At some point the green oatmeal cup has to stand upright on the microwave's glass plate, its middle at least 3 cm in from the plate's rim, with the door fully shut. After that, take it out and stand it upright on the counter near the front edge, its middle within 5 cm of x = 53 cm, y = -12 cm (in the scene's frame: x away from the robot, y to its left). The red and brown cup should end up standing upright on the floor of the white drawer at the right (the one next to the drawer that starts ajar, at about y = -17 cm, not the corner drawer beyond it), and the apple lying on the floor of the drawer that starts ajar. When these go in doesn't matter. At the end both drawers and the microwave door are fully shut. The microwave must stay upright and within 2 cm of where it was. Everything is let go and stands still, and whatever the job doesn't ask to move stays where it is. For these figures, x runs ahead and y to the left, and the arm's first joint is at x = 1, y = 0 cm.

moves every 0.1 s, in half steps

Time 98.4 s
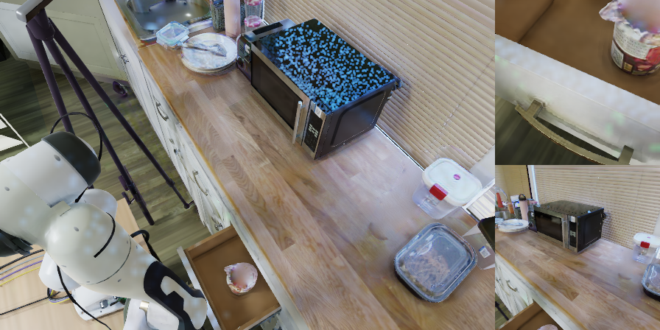C555 R461773300524589539585500447000e419611315

hold
hold
hold
hold
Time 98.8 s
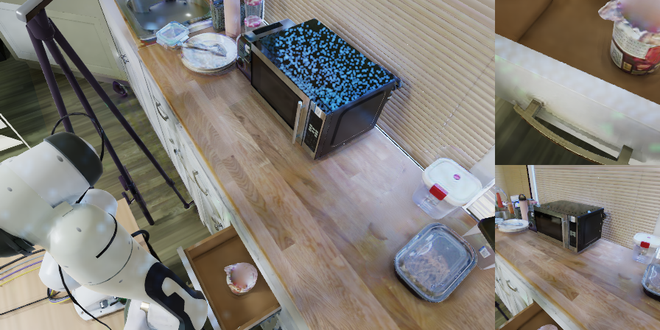C555 R461774300524589539585500447000e420611315

R514500510
R527500516
R537502521
R534502518
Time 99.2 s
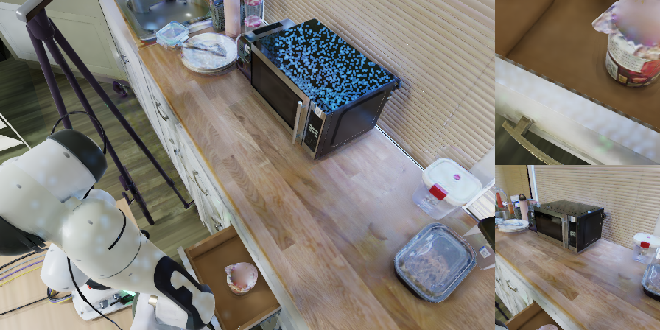C555 R466774303524589539585500447000e421611316

R544500523
R560498533502502499500
R570500538504502499500
R570500538505502496500
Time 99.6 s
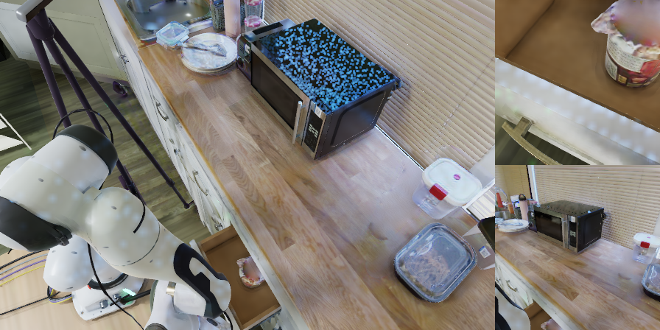C555 R477774309525588540585500447000e427613319

R565500535507504496500
R565498535505504496500
R567498536505504496500
R570498538505504496500
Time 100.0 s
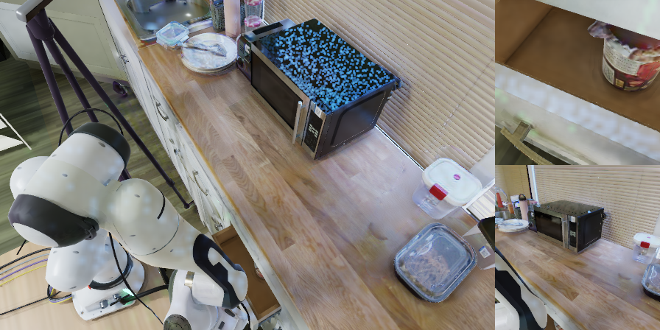C555 R490774317528586543583500445000e434615322

R568498538505502496500
R565498535505502496500
R557498531505502496500
R544498523
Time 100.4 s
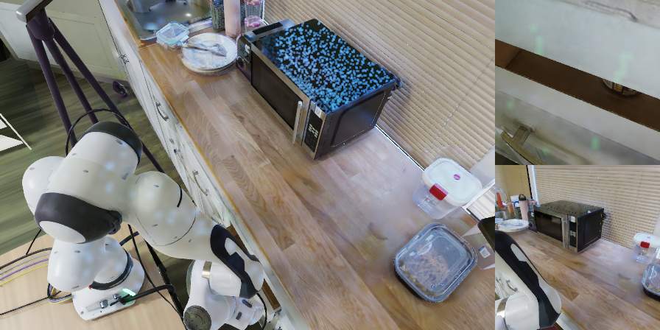C555 R502774324530584545583500444000e439617324

R533498516502502499500
R528498514
R528498514501502497500
R525498513
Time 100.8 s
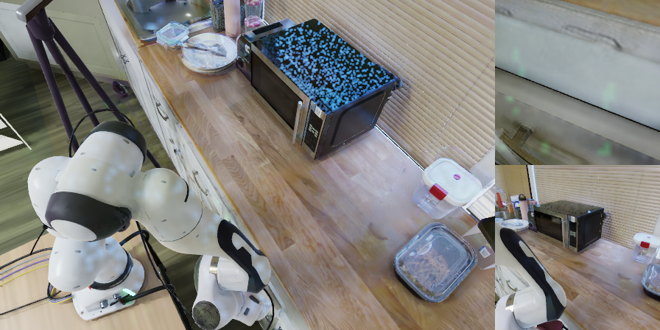C555 R507774326531583546582500443000e441618325

R520498508
R517498507
R517498507
R518498509
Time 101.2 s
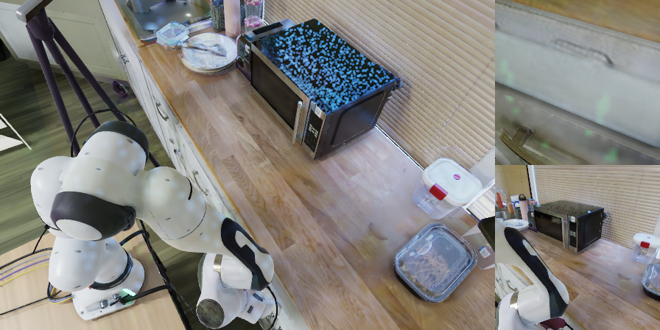C555 R509774328531583546582500443000e442619326

R517498507
R513498506
R509498503
R508498504
R507498502
R507498502
R508498504
R508498504
R507498502
R508498504
R508498504
R508498504
R508498504
R508498504
R508498504
R508498504
R497498497
R486496490
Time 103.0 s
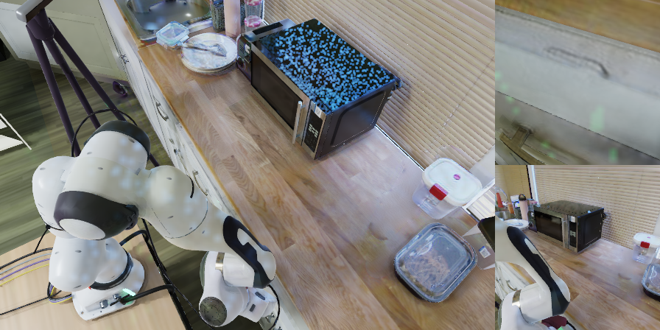C555 R510774328531583546582500443000e441618326

R473468477
R464442470
R478404486495502504500
R492392509491504510500
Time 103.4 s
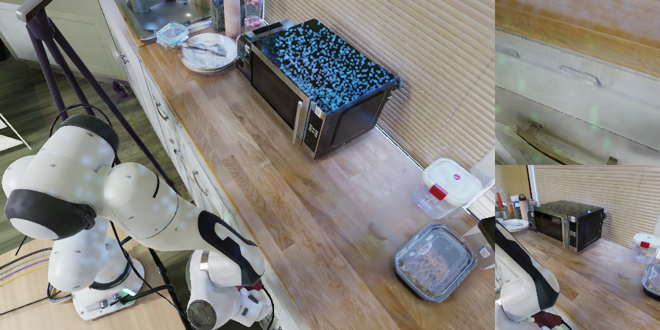C555 R506760324531584544581500442000e426612324

R503386522486504513500
R499390522486504513500
R498396518487506511514
R503396528488506508506
